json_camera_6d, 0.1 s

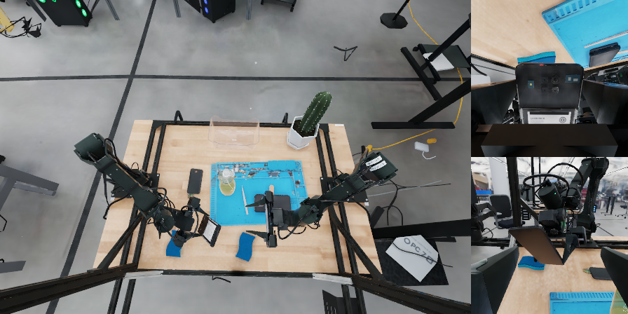R 47 218 675, -100 0 -1, 0 -91 40, 79. L -133 276 775, 80 40 45, 34 -92 22, 77. Camera 929, 1 -41 -91
{"right": {"position": [0.047, 0.218, 0.675], "rotation": [0.009, -0.404, -0.915, -0.001, -0.915, 0.404], "gripper": 0.079}, "left": {"position": [-0.133, 0.276, 0.775], "rotation": [-0.497, 0.025, 0.868, 0.336, -0.916, 0.219], "gripper": 0.077}}

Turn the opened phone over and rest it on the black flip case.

{"right": {"position": [0.047, 0.218, 0.675], "rotation": [0.010, -0.404, -0.914, -0.001, -0.915, 0.404], "gripper": 0.080}, "left": {"position": [-0.106, 0.267, 0.769], "rotation": [-0.392, 0.145, 0.909, 0.245, -0.936, 0.255], "gripper": 0.060}}
